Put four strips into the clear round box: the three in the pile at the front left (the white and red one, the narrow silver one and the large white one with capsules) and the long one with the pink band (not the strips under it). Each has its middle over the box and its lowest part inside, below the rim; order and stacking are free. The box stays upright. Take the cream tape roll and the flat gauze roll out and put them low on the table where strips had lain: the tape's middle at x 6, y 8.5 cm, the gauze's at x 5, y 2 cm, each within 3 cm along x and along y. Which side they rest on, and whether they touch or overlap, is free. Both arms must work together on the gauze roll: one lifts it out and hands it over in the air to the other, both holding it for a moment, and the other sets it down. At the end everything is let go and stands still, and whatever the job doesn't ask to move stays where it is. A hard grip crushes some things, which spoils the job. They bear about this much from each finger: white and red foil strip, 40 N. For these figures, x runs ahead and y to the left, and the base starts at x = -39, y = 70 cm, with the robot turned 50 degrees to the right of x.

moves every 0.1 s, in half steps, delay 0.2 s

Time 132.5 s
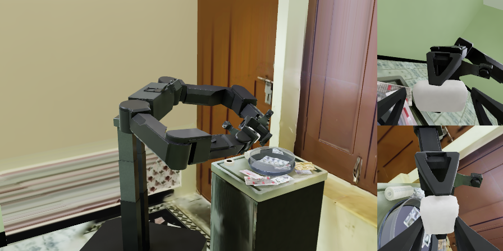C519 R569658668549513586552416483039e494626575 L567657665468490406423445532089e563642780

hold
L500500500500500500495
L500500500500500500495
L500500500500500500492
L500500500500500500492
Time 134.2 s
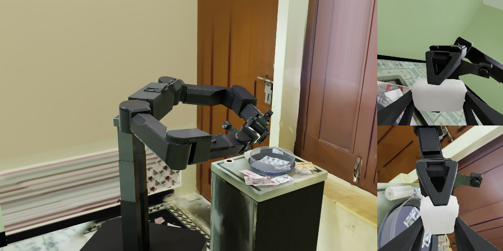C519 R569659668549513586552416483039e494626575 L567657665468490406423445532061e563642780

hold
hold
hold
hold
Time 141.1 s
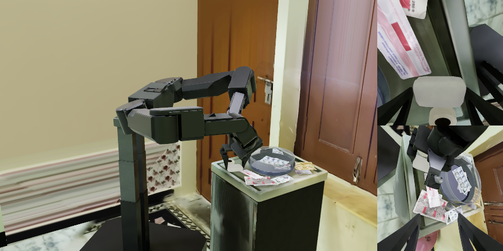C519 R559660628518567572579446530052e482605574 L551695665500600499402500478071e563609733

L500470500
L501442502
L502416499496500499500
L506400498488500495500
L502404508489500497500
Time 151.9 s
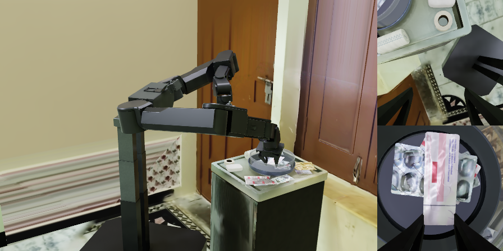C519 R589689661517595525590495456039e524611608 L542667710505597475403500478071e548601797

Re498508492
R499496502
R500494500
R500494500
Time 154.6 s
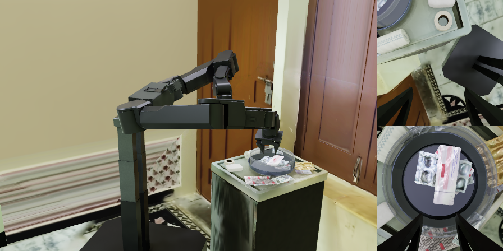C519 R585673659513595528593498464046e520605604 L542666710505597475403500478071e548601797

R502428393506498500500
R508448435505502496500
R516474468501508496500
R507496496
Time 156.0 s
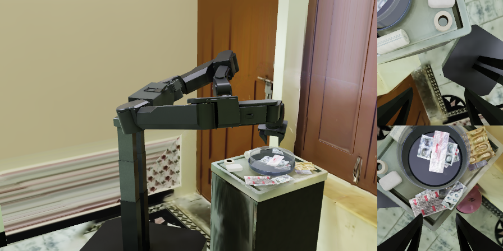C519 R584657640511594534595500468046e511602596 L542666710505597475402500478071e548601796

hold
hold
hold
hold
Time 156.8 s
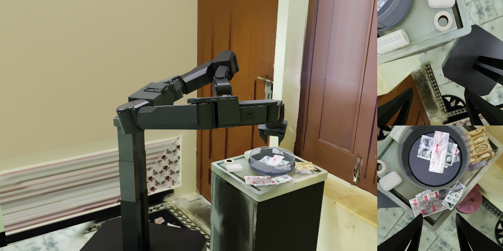C519 R584657640511593534595500468046e511602596 L542666710505597475402500478071e548601796

done
